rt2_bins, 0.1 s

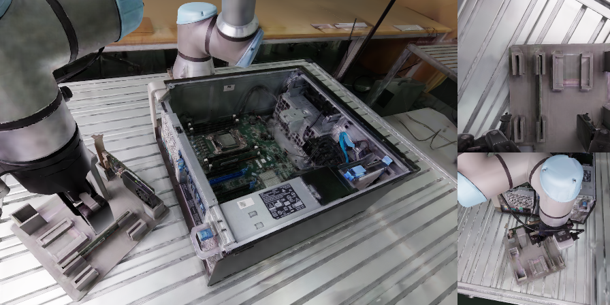R 494 -355 125, 0 0 -100, -87 -49 0, 68. Camera 721 -273 495, -55 38 -74, 42 90 15

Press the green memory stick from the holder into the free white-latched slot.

0 128 128 116 128 128 128 65
